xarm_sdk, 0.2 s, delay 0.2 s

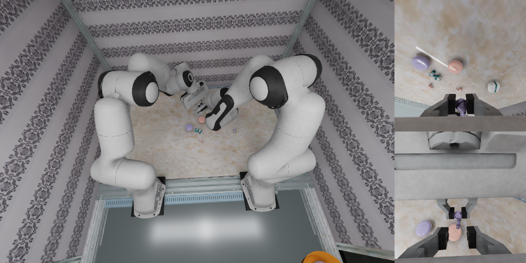R 457 -42 156, 43 35 -83, 64 -77 0, 25. L 487 -18 131, -44 -37 -82, 65 -76 0, 15. Camera -191 -2 981, 49 1 -87, -5 -100 -5
right.set_servo_cartesian([457.4, -42.0, 155.7, 179.9, -33.8, 39.8])
right.set_gripper_position(277)
left.set_servo_cartesian([487.0, -17.6, 131.3, -179.8, 35.3, 40.4])
left.set_gripper_position(162)

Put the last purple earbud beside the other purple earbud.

right.set_servo_cartesian([467.9, -34.7, 144.0, 180.2, -34.9, 39.7])
right.set_gripper_position(235)
left.set_gripper_position(121)
